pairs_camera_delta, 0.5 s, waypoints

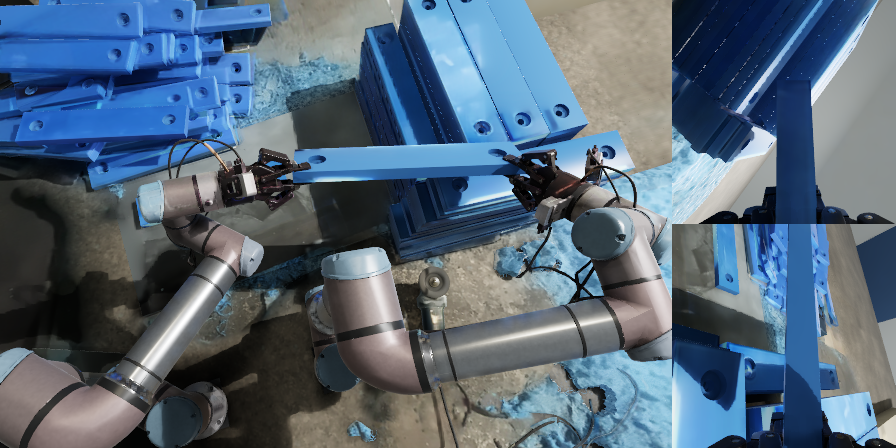R 365 -124 851, -49 -51 71, -3 -80 -60, 26. L -65 -106 844, 94 -22 25, -3 -80 -60, 26. Camera 1265, 0 -29 -96

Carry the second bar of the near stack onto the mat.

R: position x=-198 y=-39 z=+49 rotation rx=-1.4 ry=-1.8 rz=-6.7 grip=-26 | L: position x=-192 y=+11 z=+33 rotation rx=-3.0 ry=-20.2 rz=-20.3 grip=-26
